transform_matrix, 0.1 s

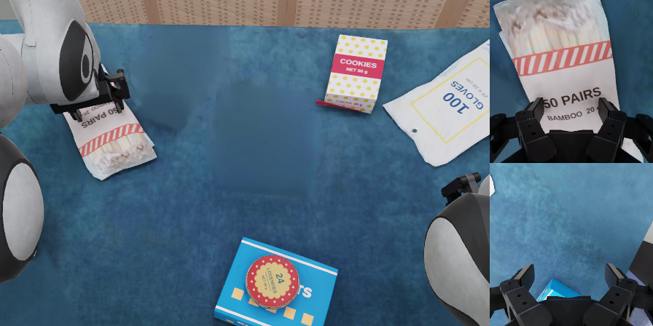R 371 -254 213, -1 0 -100, -94 -34 1, 85. L 661 321 29, 0 -1 -100, -31 95 -1, 66. Camera 164 16 870, 43 3 -90, 6 -100 0
right matrix: 0.343 -0.939 -0.006 0.371 -0.939 -0.343 -0.004 -0.254 0.001 0.007 -1.000 0.213; gripper: 0.085
left matrix: -0.950 -0.313 0.003 0.661 -0.313 0.950 -0.005 0.321 -0.002 -0.006 -1.000 0.029; gripper: 0.066

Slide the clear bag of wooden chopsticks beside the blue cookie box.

left matrix: -0.949 -0.315 0.000 0.625 -0.315 0.949 0.000 0.310 0.000 -0.001 -1.000 0.023; gripper: 0.067
